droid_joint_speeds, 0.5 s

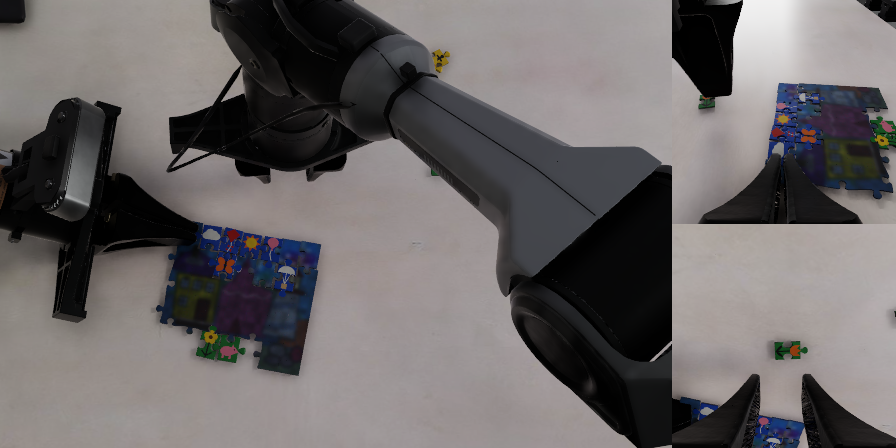R joints 40 126 -93 0 62 36, 325 -21 37, 0 0 -100, 8 -100 0, 26. L joints -7 127 -51 96 -67 -18, 278 62 11, -10 -89 -44, -99 10 2, 1. Camera 19 -10 831, 31 -6 -95, -1 -100 6

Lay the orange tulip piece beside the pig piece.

[0.00, 0.03, 0.03, 0.00, -0.06, -0.09, 0.73, 0.00, 0.00, 0.00, 0.00, 0.00, 0.00, 0.99]
